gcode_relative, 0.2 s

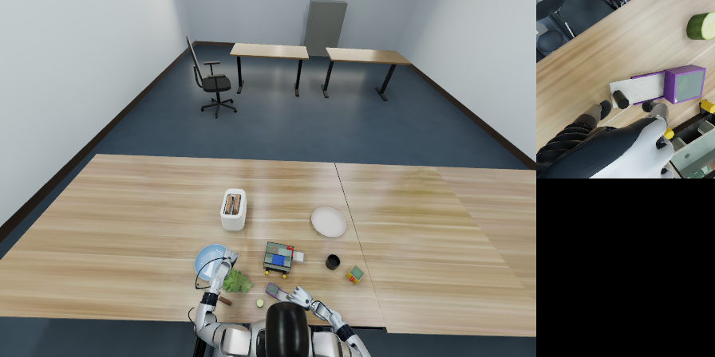R 182 -76 48, 15 28 -95, 46 83 32, 35, tips 8 74 136, 9 123 135, -5 80 89, -20 82 88, -33 86 82. L 320 238 90, -6 12 -99, 97 -21 -8, 61, tips -9 64 136, -12 141 131, 7 81 87, 20 83 85, 34 87 79. Camera -50 65 1147, 68 1 -74, 6 -100 3

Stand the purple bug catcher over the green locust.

T1 G91 G1 X0.0 Y0.0 Z0.0 A0.0 B0.0 C0.0 S34.2
T2 G91 G1 X-4.8 Y-9.4 Z1.7 A0.0 B0.0 C-1.4 S64.4
